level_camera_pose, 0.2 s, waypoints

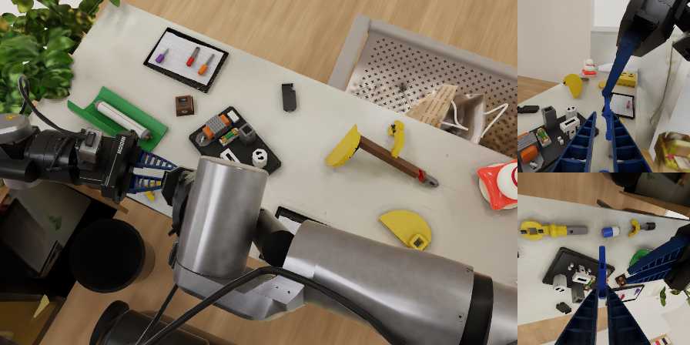R -90 606 170, -19 90 40, -93 -29 21, 9. L -144 627 183, 99 -4 -15, -16 -8 -98, 18. Camera 758, 0 96 29, 100 0 0
R477652292481590540407471521009 L464657296599496485484492402018

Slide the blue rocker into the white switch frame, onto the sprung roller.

R483654291463588529422454542000 L464657296599497485485492402019
